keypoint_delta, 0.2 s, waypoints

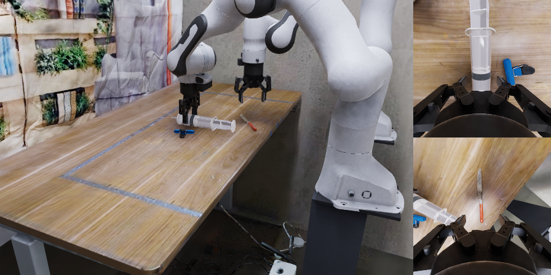R 182 414 1374, 1 100 0, 99 -1 16, 82. L -68 488 1369, 0 100 0, -41 0 -91, 76. Camera 522, 0 39 92, 100 0 0

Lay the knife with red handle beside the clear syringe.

R499532499540499506460500493 L500461497501501499501501499
